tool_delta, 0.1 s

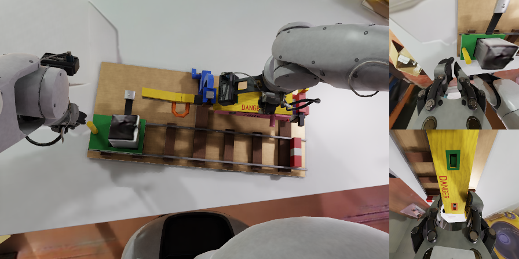R 271 725 258, 9 100 0, 7 -1 100, 57. L -180 719 184, 1 100 7, 100 -1 -8, 0. Camera 868, 13 96 24, 99 -14 0

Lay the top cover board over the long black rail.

R499500502500500500459 L501500499500500500500
